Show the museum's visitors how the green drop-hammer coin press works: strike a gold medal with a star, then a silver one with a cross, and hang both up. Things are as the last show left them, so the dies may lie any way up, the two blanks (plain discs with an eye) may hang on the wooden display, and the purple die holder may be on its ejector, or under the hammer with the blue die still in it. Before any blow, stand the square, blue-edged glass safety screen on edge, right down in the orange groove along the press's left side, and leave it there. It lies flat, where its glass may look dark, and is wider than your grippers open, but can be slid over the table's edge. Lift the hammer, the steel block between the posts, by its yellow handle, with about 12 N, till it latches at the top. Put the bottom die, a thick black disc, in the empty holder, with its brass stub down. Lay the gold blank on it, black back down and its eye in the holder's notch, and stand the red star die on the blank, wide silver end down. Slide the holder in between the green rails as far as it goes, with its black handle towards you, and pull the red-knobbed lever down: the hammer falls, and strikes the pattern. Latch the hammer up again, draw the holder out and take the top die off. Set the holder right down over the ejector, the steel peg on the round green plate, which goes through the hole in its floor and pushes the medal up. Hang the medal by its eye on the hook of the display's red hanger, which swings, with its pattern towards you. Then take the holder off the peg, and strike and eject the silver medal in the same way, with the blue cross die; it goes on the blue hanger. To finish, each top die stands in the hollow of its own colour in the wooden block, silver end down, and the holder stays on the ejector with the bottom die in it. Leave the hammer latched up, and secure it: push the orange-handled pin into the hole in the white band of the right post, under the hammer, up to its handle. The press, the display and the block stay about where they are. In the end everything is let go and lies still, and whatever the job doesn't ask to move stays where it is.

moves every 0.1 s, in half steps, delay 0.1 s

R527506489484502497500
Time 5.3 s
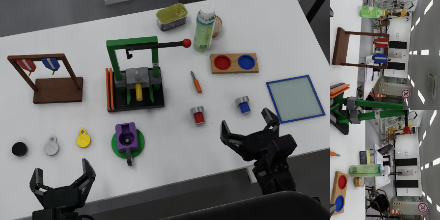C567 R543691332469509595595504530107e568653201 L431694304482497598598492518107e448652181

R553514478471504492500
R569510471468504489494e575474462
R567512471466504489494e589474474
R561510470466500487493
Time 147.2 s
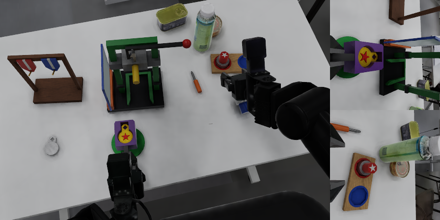C567 R544703361484570569598501522052e594646252 L469712307492558581600500510012e412646211

R516498424504494499500
R514498421502494500500
R516496424502496500500
R516496424502496500500
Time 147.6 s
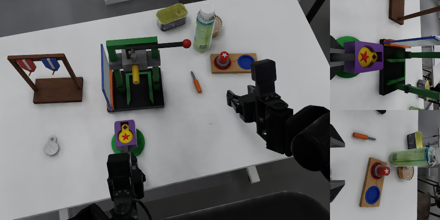C567 R547701347481568571597500526052e603645240 L469712307492558581600500510012e412647211

R514498423502494500500
R515498429502494500500
R512500451
R510500461500498498500
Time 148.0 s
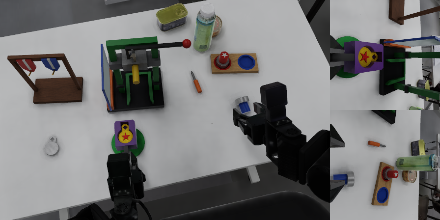C567 R549700334478566572596501529052e611641229 L469712307492558581600500510012e412647211

R509496465502498498500
R509500465
R508500469502498500500
R507500477
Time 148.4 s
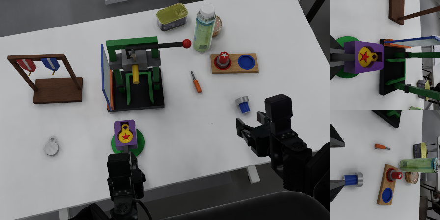C567 R550699327477565572595500531052e614638224 L469712307492558581600500510012e412647211

R506500481
R506498483
R505498485500498498500
R505500485
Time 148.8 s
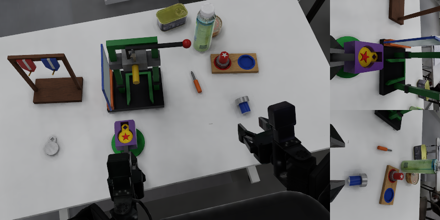C567 R550699323476565572595500531052e616636221 L469712307492558581600500510012e412647211

R505498487
R504500491
R505500497
hold
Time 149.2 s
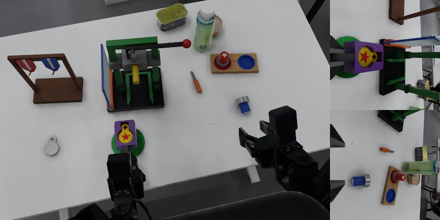C567 R551699321476565572595500532052e617635220 L469712307492558581600500510012e412647211

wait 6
L500502500
L502506498
L502508498
L502510498
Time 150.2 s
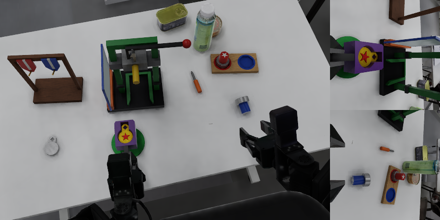C567 R551699321476565572595499532052e617635220 L469713307492557581600500510012e412647211

L500510498
L500510498
L502512498
L502512498
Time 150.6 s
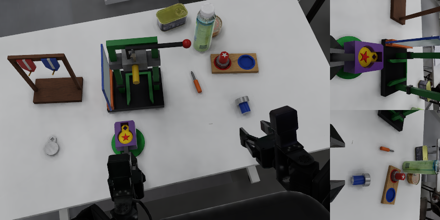C567 R551699321476565572595499532052e617635220 L469715307492557582600500510012e413647211

L503516496
L501518496
L501520496
L501518496
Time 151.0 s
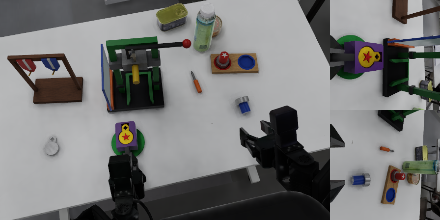C567 R551699321476565572595499532052e617635220 L469717307492557582600499510012e414648211

L501510496
L501506496
L501504496
L503504496
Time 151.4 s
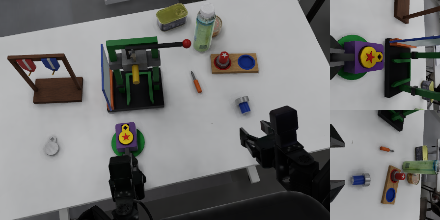C567 R551699321476565572595499532052e617635220 L469719307492557582600499510012e415648211

L503502496
L501502496
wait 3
L500502498500500502525
L500502498500500502525
L500502500500500502520
L500502500500500500505
hold
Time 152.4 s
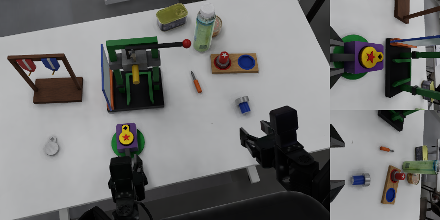C567 R551699321476565572595499532052e617635220 L470719307492557582600500510035e415648211

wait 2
L501470496
L502438492
L499440506486500499505
L494456521474500499505
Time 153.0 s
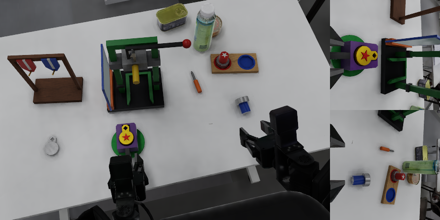C567 R551699321476565572595499532052e617635220 L470713305492560580599500510036e412647212

L491462543470500498508
L490476549468500497506
L491480553468500495509
L493482554468498495506
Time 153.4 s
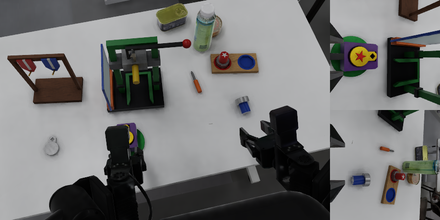C567 R551699321476565572595499532052e617635220 L470709309494579561600500510045e410644221

L494484540484498499500
L497484536486500499507
L497496524478500499506
L492488537482498498500
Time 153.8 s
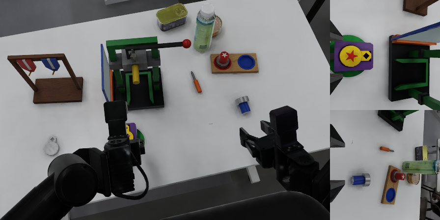C567 R551699321476565572595499532052e617635220 L469708315495589546599500510053e413643231

L497490526490500498500
L496492520492500500506
L497494516488500500506
L497492522486500499500
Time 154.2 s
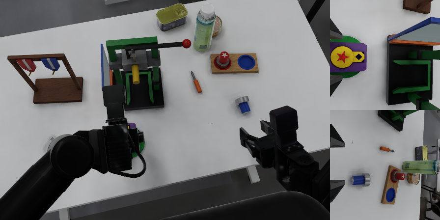C567 R551699321476565572595499532052e617635220 L469708318496593537599500511058e415641238

L497492522486498499500
L497492522488498500500
L499492516494500499500
L498492512
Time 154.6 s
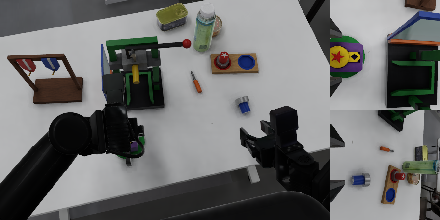C567 R551699321476565572595499532052e617635220 L468707321496596528599500511060e418640244

L499496504
hold
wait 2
L500508502
L499518504
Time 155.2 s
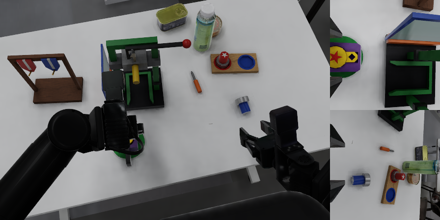C567 R551699321476565572595499532052e617635220 L468707322497596528599500511060e419639245

L500522502
L502518500
L500516500
L500512500
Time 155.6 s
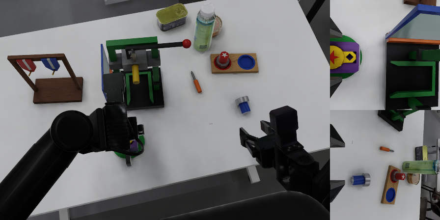C567 R551699321476565572595499532052e617635220 L468711323497596528599500511060e419640246

L500512500
L502514500
L500512500
L500508500500498502487
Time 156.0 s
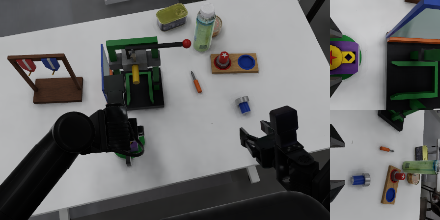C567 R551699321476565572595499532052e617635220 L468713323497596528599500510060e420640246

L500504500500498502487
L502502500500498500491
hold
hold
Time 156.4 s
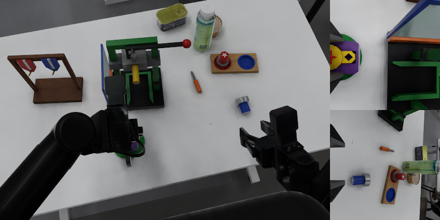C567 R551699321476565572595499532052e617635220 L468713323496596527599501511048e420640246

hold
hold
L500500500500500500460
L500500500500500500460
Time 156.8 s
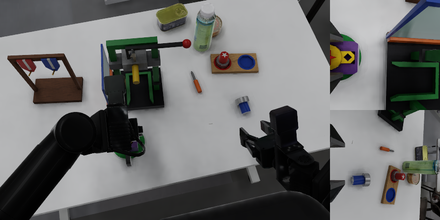C567 R551699321476565572595499532052e617635220 L468713323496596527599500511044e420640246

L500500500500500500461
L500500500500500500461
L500500500500500500461
hold
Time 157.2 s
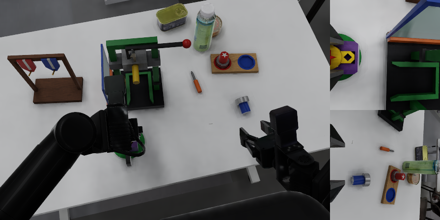C567 R551699321476565572595499532052e617635220 L468713323496596527599500511039e420640245

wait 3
L487478503506500501490
L476454507512500500490
L452458517526500501490
L432474523534502503490
L450492506520502504490
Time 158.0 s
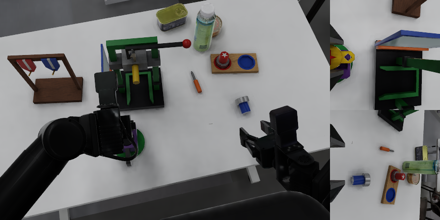C567 R551699321476565572595499532052e617635220 L462706326496591541599499510039e414639241

L449490508522500503490
L443482519533502501490
L448492506520500504490
L450492504520500504490
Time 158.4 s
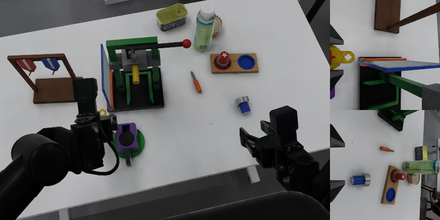C567 R551699321476565572595499532052e617635220 L452703329495582557600499509039e405637233

L443482519532502503490
L450494506522500503490
L451494502520500502490
L444482515532502503490
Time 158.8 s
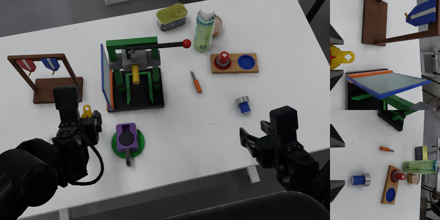C567 R551699321476565572595499532052e617635220 L443700333495570571600499508039e400635226

L450492506522500504490
L451498502520500504490
L441484516530502502490
L450498506518500504490
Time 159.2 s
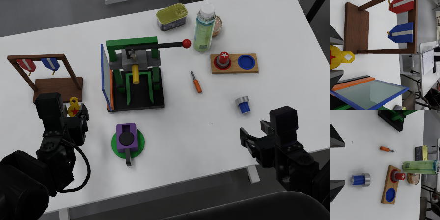C567 R551699321476565572595499532052e617635220 L434696336495554584600498507039e397634220

L450496506520500504490
L443480519532502503490
L451496508520500502490
L451498508520500502490e517518487
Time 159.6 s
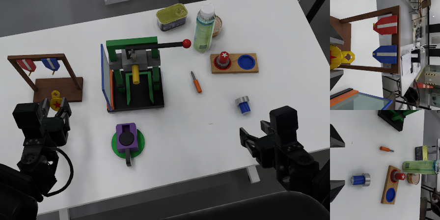C567 R551699321476565572595499532052e617635220 L423694339495538592600499505039e397634216

L445482517532502503490e526528491
L451496508520498502490
L462500508516498501490
L462486517522500501490
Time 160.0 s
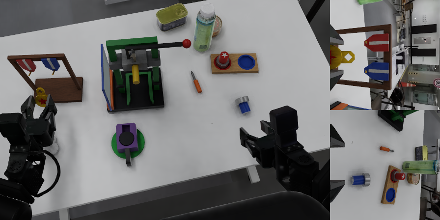C567 R551699321476565572595499532052e617635220 L414692341496522597600500504039e401638215

L458492518520500502490
L468490516516500501490
L479492520508498500490
L491494523
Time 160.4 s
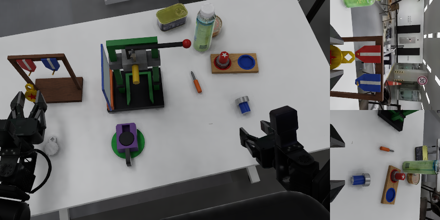C567 R551699321476565572595499532052e617635220 L408691344496510599600500504039e406641218

L495492524504500501490
L494496519
L494496519
L496492520
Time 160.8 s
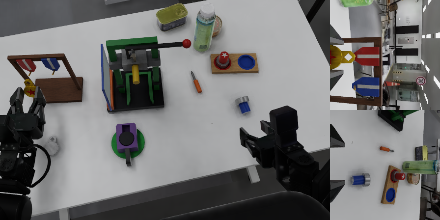C567 R551699321476565572595499532052e617635220 L407691347496509600600500504039e408642222

L494492519504500501490
L495494513
L498494508
L499494504
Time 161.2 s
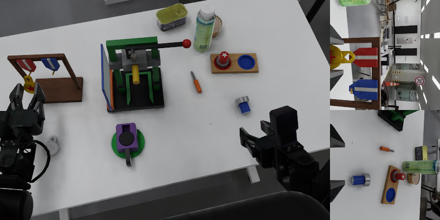C567 R551699321476565572595499532052e617635220 L406691350496508600600500504039e409643224

L498494502
L498494502
L500496502
L498498502
hold
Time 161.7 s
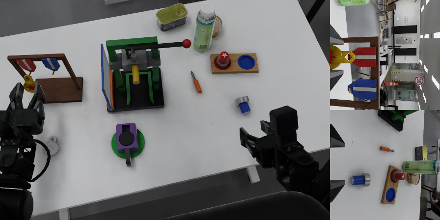C567 R551699321476565572595499532052e617635220 L406690350496507600600500504039e410643224

hold
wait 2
L501500506
L501502513
L503504515
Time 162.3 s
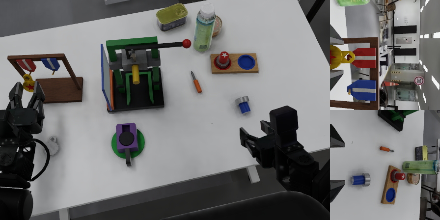C567 R551699321476565572595499532052e617635220 L406690351496507600600501504039e410643225

L501506513
L501506513
L500506512
L501506515
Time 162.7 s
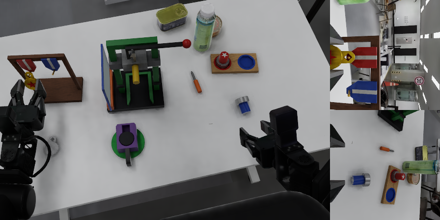C567 R551699321476565572595499532052e617635220 L406691353496507600600500504039e412644228

L501506515
L502502511
L501504506
L499508506
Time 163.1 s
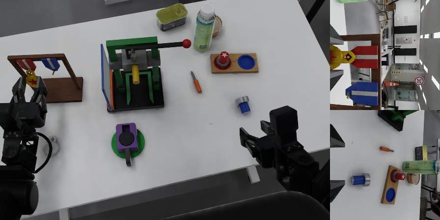C567 R551699321476565572595499532052e617635220 L406692355496507600600500504039e415644231

L501508504
hold
hold
hold
